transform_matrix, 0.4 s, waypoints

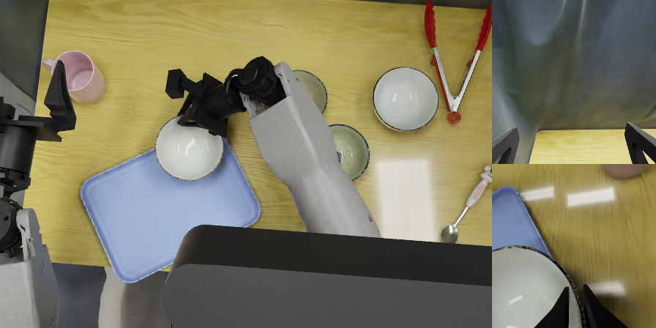R 405 192 75, -15 71 -69, 97 0 -22, 12. L 383 365 365, 100 0 -7, 0 -100 0, 89. Camera 160 55 1006, 18 1 -98, 7 -100 0
right matrix: 0.160 0.975 -0.155 0.405 0.705 -0.003 0.709 0.192 0.691 -0.223 -0.688 0.075; gripper: 0.012
left matrix: 0.067 -0.003 0.998 0.383 -0.003 -1.000 -0.003 0.365 0.998 -0.003 -0.067 0.365; gripper: 0.089

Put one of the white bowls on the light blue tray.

right matrix: 0.165 0.972 -0.166 0.401 0.703 0.003 0.711 0.195 0.692 -0.234 -0.683 0.061; gripper: 0.024
left matrix: 0.074 0.000 0.997 0.383 -0.003 -1.000 0.000 0.365 0.997 -0.003 -0.074 0.365
